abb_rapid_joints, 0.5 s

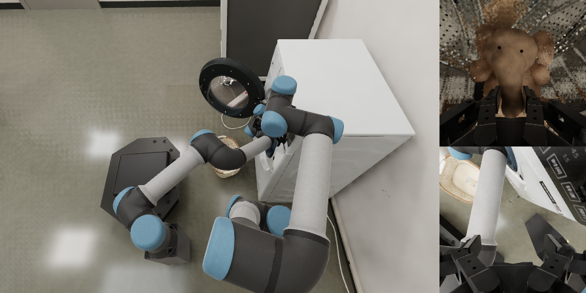R joints -203 -117 117 -88 -90 18, 319 -242 747, -4 1 -100, -66 -75 2, 85. L joints -231 -3 30 -152 -138 33, 567 -515 386, -32 -77 -55, -95 26 18, 30. Camera -167 -11 1503, 52 -3 -85, -7 -100 -1
T_ROB_R: MoveAbsJ [-203.0,-116.8,117.2,-88.0,-90.3,18.0], vmax, fine, tool0;
T_ROB_R: g_MoveTo 84.9;
T_ROB_L: MoveAbsJ [-230.6,-2.6,29.5,-152.4,-137.7,33.2], vmax, fine, tool0;
T_ROB_L: g_MoveTo 30.3;

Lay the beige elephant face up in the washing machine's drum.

T_ROB_L: MoveAbsJ [-230.2,-4.4,32.8,-155.1,-136.8,30.5], vmax, fine, tool0;
T_ROB_L: g_MoveTo 0.3;
